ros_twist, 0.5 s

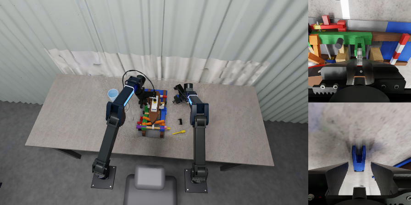R 586 -197 25, 42 25 -87, -50 87 0, 47. L 468 52 134, -10 -34 -93, 99 -2 -10, 12. Camera -82 -27 1173, 47 2 -88, 4 -100 0

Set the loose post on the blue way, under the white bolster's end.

right_twist: {linear: {x: 0.004, y: -0.003, z: -0.016}, angular: {x: 0.00, y: 0.00, z: 0.00}}
right_gripper: {position: 0.044}
left_twist: {linear: {x: 0.000, y: 0.000, z: 0.000}, angular: {x: 0.00, y: 0.00, z: 0.00}}
left_gripper: {position: 0.000}
